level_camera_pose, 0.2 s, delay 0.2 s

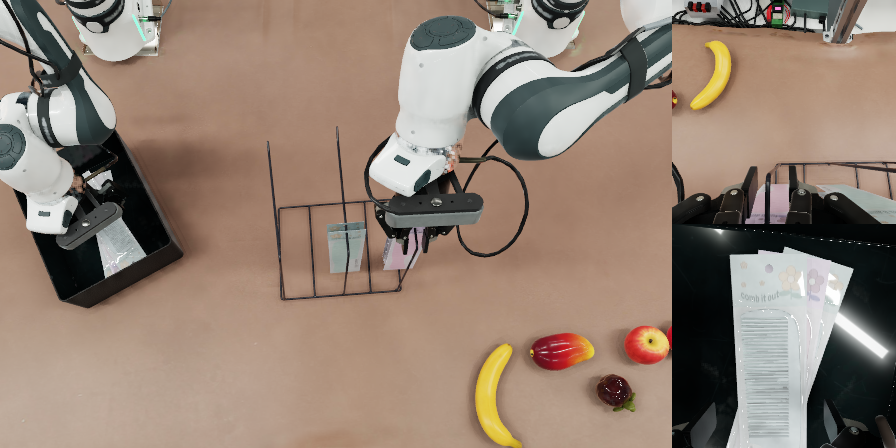R -512 1020 376, 0 100 1, -78 1 -63, 90. L 119 769 241, 1 91 -42, -100 -1 -6, 29. Camera 1052, -1 94 34, 100 1 0
R372755344500600501422501437090 L530692310501591458400499494029

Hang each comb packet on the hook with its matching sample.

R372757343500600501422501438090 L531692310501591458400499494030
